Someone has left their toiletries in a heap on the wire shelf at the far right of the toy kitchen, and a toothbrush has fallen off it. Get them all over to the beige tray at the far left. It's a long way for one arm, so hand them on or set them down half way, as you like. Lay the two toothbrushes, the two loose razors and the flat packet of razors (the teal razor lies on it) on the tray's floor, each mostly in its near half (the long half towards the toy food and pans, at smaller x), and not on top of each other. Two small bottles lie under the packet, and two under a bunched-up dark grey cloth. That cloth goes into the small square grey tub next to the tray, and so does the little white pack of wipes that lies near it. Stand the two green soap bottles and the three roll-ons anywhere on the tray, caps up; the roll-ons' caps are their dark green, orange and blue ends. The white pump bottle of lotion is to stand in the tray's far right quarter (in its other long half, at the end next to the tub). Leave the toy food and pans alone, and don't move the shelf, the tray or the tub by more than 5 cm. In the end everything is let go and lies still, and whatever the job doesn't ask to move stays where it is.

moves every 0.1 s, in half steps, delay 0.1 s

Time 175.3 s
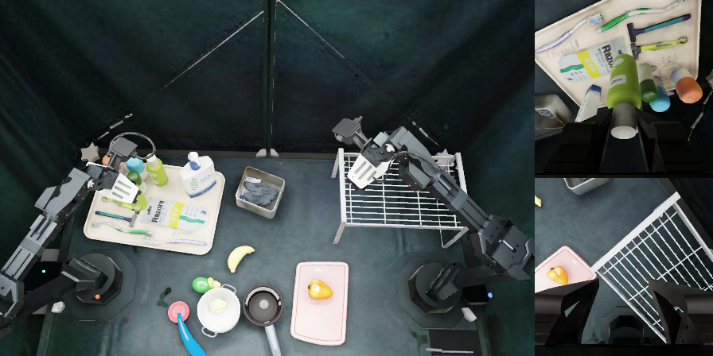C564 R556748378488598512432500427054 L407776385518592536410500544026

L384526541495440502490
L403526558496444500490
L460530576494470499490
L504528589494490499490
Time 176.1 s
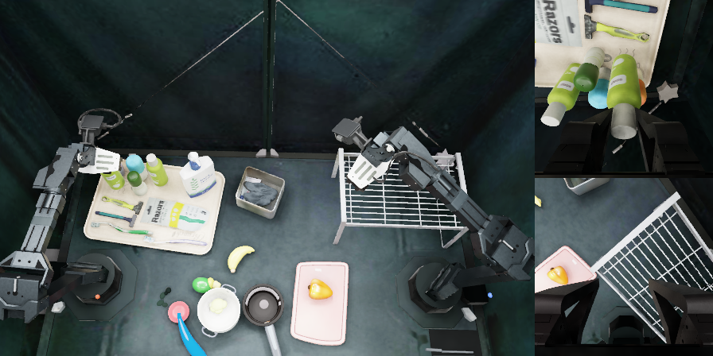C564 R556748378488598512432500427054 L389783404504592539400500510026

L503548497494500499490
L502546495493500501490
L501546494493500501490
L501544494493500501490
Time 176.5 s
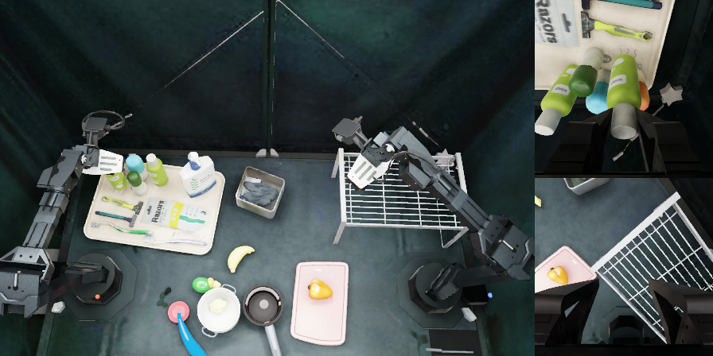C564 R556748378488598512432500427054 L390788405504592540401500510026

L501534494494500499490
L499528493494500499490
L501524494494500499490
L499522493493500501490
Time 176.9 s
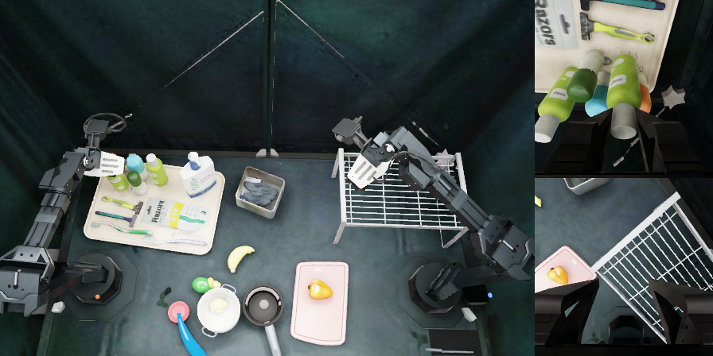C564 R556748378488598512432500427054 L390790405505592540401501510026

L499522493493500501490
L499522493493500501490
L500514496
L499508497
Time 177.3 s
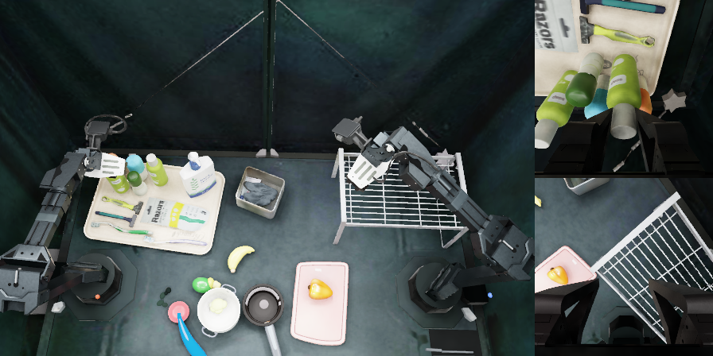C564 R556748378488598512432500427054 L390792405504592538401501510026

L499506497
hold
hold
hold
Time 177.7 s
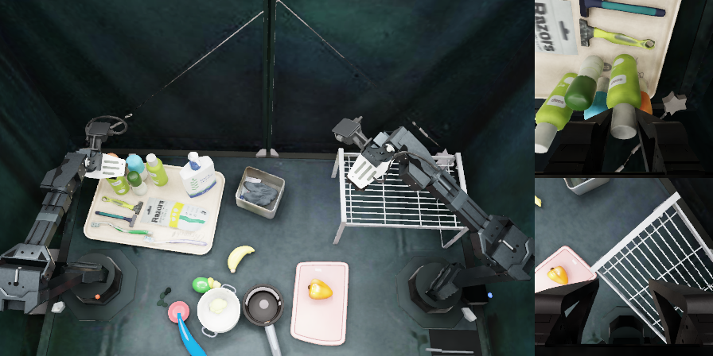C564 R556748378488598512432500427054 L390793404504593537401501510026

hold
L500500500500498500530
L500500500500498500530
L500500500500500500520
hold
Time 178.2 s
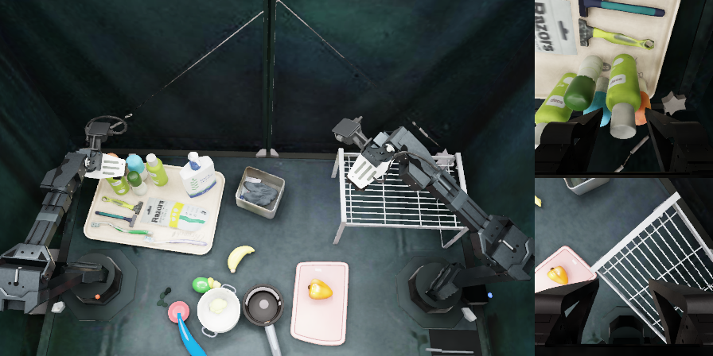C564 R556748378488598512432500427054 L390793405504593537401500510052

hold
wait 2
L501486494
L500474489
L499460488
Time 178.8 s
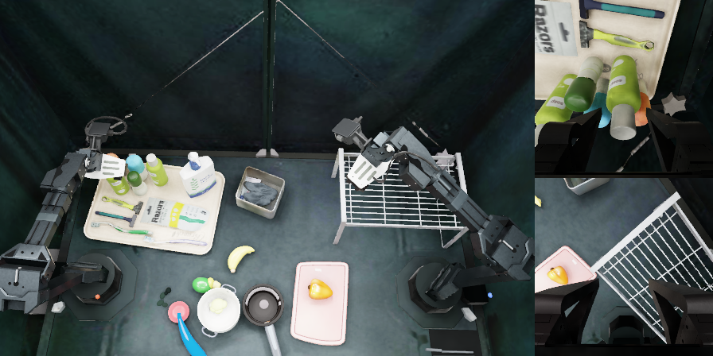C564 R556748378488598512432500427054 L390793404504593536401500510054

L500450489
L499434487
L499420482
L498404479
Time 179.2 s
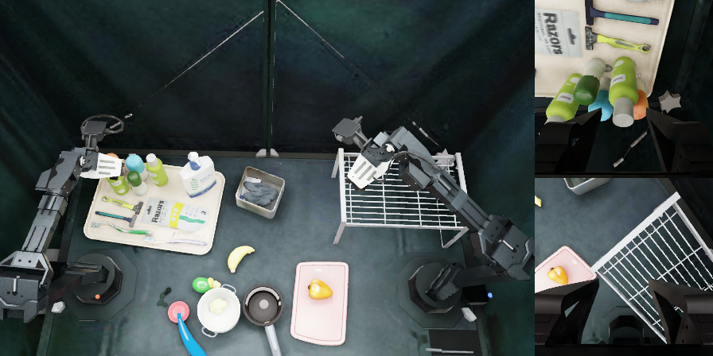C564 R556748378488598512432500427054 L389785401504593535400500510054

L498394479
L498398479
L498408479
L500424480
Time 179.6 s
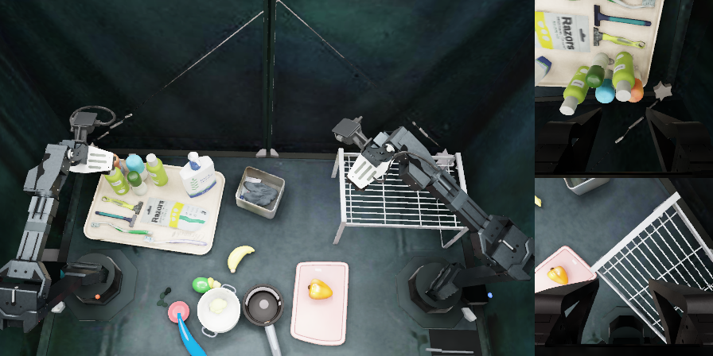C564 R556748378488598512432500427054 L389770397504593536400500510054

L499438482
L500460491
L500476496
L500486500
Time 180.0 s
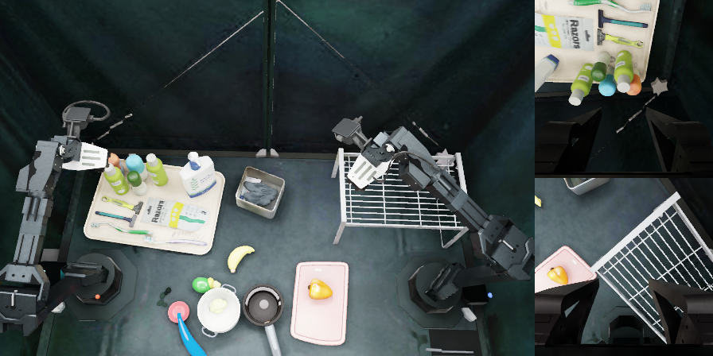C564 R556748378488598512432500427054 L389762395504593536400500510054

L500488500
L502488501
L500490500
L502492501
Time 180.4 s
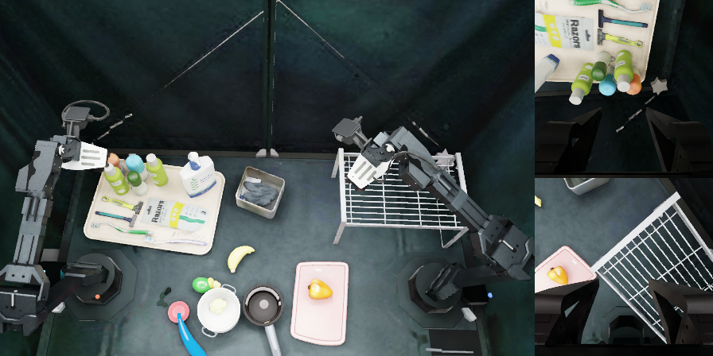C564 R556748378488598512432500427054 L389761395504593536400500510054

L500494500
hold
hold
hold
